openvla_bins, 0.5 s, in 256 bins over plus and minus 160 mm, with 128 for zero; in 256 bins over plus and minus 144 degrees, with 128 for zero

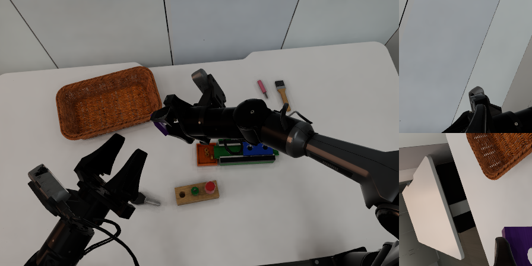R -77 -23 635, -82 1 58, 49 55 68, 40. L -116 26 477, 53 -84 8, 70 38 -61, 55. Camera 846, 0 -38 -92

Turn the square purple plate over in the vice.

130 122 43 121 113 124 0 128 128 128 128 128 128 143
